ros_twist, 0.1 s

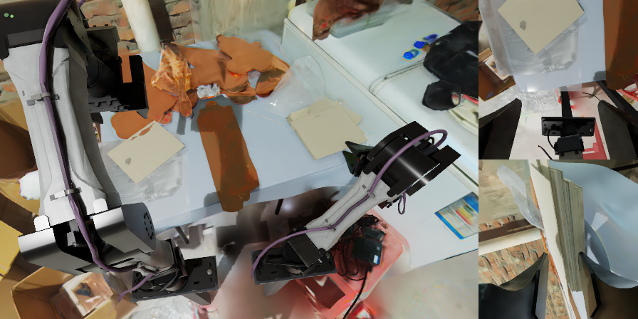R 309 -405 36, 96 0 -27, -27 4 -96, 34. L 271 195 323, 49 0 -87, 1 -100 0, 87. Camera -118 1 717, 53 -6 -84, -13 -99 0

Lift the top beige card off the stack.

right_twist: {linear: {x: 0.000, y: 0.000, z: 0.032}, angular: {x: -0.03, y: -0.09, z: 0.01}}
right_gripper: {position: 0.000}
left_twist: {linear: {x: 0.000, y: 0.000, z: 0.000}, angular: {x: 0.00, y: 0.00, z: 0.00}}
left_gripper: {position: 0.087}
